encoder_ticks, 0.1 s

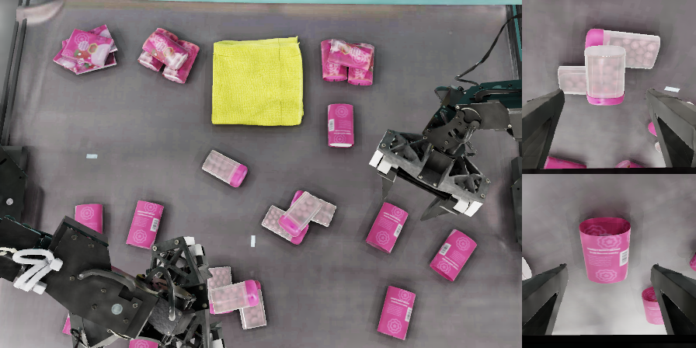R joints -18 -5 49 30 47 79, 6 -204 62, -33 16 -93, -47 -88 1, 56. L joints -24 10 17 12 52 135, -141 76 82, 8 -23 -97, 97 26 1, 56. Camera -169 6 806, 28 1 -96, 2 -100 0
1840,1990,2607,2393,2582,2950,56,1771,2162,2241,2182,2645,3579,56

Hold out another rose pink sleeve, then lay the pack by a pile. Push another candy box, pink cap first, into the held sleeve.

1851,2022,2612,2418,2544,2921,57,1774,2182,2253,2186,2611,3581,56
